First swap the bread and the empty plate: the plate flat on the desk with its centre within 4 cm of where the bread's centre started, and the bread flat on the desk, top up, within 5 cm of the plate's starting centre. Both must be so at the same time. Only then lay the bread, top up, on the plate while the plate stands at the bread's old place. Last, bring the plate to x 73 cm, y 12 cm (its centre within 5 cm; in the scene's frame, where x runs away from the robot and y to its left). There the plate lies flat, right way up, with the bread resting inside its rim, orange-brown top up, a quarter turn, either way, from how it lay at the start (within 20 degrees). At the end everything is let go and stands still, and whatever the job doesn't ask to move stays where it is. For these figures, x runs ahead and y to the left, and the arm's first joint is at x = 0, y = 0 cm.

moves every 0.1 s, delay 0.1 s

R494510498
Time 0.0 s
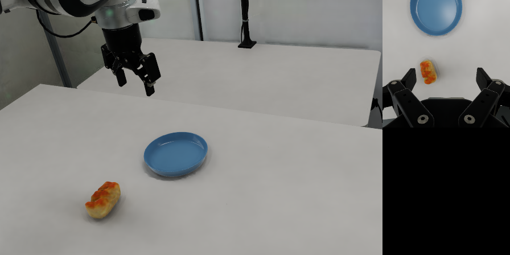C534 R455607447500600508579505438087e382552348

R488519497499498500500
R480530495
R475536493499497499500
R472538490499496498500
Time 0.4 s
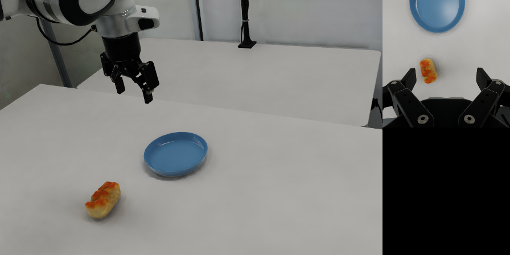C534 R452613447498600506579505440087e381552347

R478526490500497498500
R479525489500497497500
R478527488500497497500
R475533487500497497500
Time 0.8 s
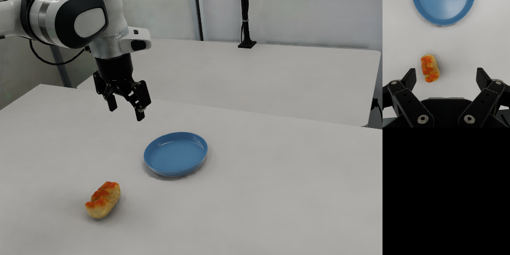C534 R445623446497600505581505442087e379551345

R481525489500498497500
R480527489500498497500
R479528489500498497500
R476533489499497497500
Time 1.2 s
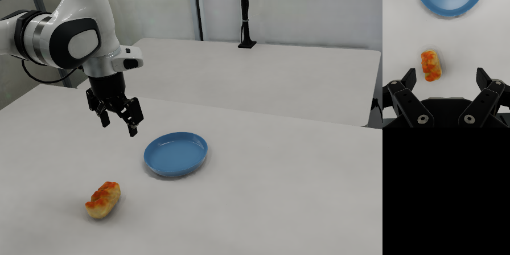C534 R439633444497600504583505445087e376551342

R482525491500498497500
R481526491500498496500
R480528490500498496500
R476533489499498496500
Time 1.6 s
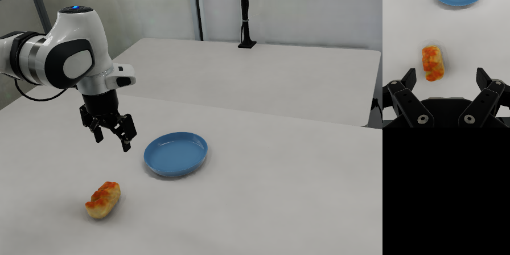C534 R432644442497600502585503448087e375550340

R482524491500499497500
R482524491500499497500
R484523491500498497500
R484523492500498497500
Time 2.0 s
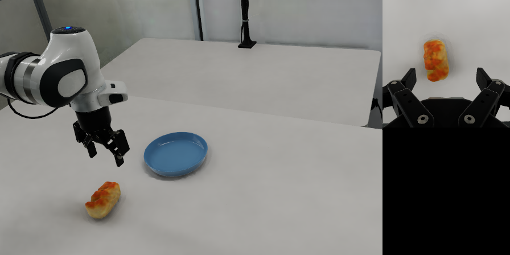C534 R427652440497600500586503450087e374550340

R484521493500499497500
R487516494501499497500
R490512495501499497500
R493509495501500497500
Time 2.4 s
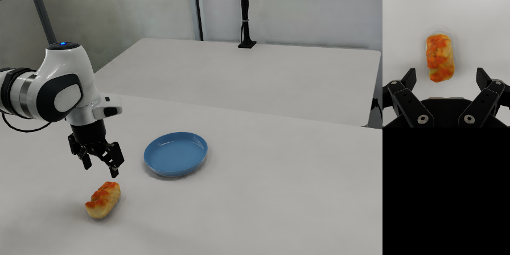C534 R422659439497600499587502452087e373550340

R494507496501500497500
R495506496501500497500
R495505497501500497500
R495505497501500497500
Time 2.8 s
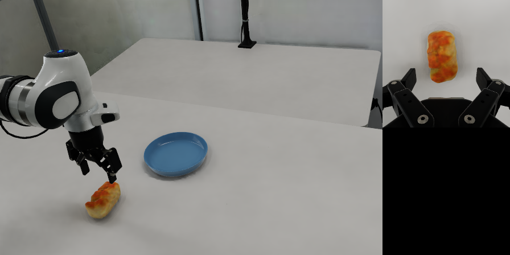C534 R420662438497600499588502452087e373550340

R495504497501500497500
R497502498501500497500
R498500498501500497500
R500498499501500497500
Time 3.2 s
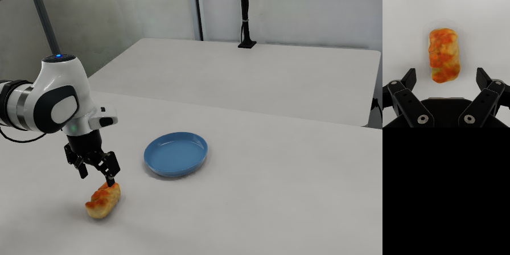C534 R419664437497600498588502453087e373550340

R500497499501501497500
R501497499501501497500
R501497500501501497500
R500497499
